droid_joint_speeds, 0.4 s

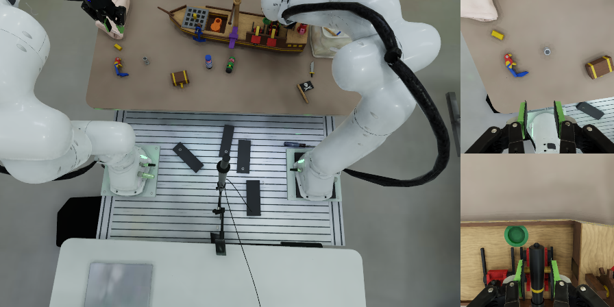R joints 32 8 -12 -118 -4 134 35, 574 -204 98, 19 -2 -98, -16 -99 -1, 36. L joints 1 -30 -4 -133 -2 101 8, 388 380 252, 0 0 -100, -17 -99 0, 38. Camera -240 -26 1003, 25 0 -97, 3 -100 1

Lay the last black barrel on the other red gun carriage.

[0.03, -0.07, 0.00, -0.10, -0.03, 0.04, 0.05, 1.00, 0.00, 0.00, 0.00, 0.00, 0.00, 0.00, 0.00, 0.56]
